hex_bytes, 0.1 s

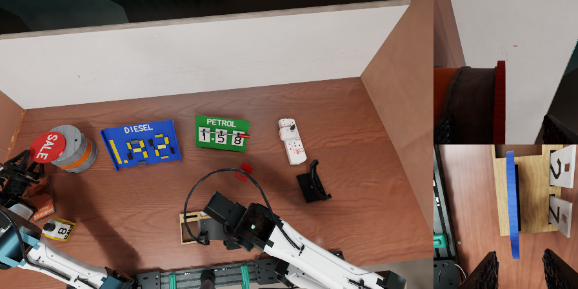R 22 718 81, -19 98 7, -13 -10 99, 34. L -672 751 332, 18 0 98, -1 -100 0, 60. Camera 878, -2 89 45, 100 2 0

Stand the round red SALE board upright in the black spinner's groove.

800800800800800800A528008008008008008005FA
